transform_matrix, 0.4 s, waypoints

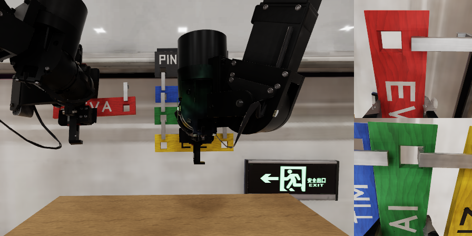R 421 -42 112, 100 -1 -5, -5 -2 -100, 36. L 402 157 131, 96 5 -28, 27 5 96, 36. Camera -34 -12 114, 100 1 -2, 1 -100 -1
right matrix: -0.008 -0.047 0.999 0.421 -1.000 -0.018 -0.008 -0.042 0.019 -0.999 -0.047 0.112; gripper: 0.036
left matrix: -0.061 0.275 0.960 0.402 0.997 0.054 0.048 0.157 -0.038 0.960 -0.277 0.131; gripper: 0.036

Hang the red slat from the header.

right matrix: -0.001 -0.051 0.999 0.420 -1.000 -0.009 -0.001 -0.039 0.009 -0.999 -0.051 0.112; gripper: 0.022
left matrix: -0.035 0.136 0.990 0.409 0.999 0.023 0.033 0.155 -0.018 0.990 -0.136 0.155; gripper: 0.022
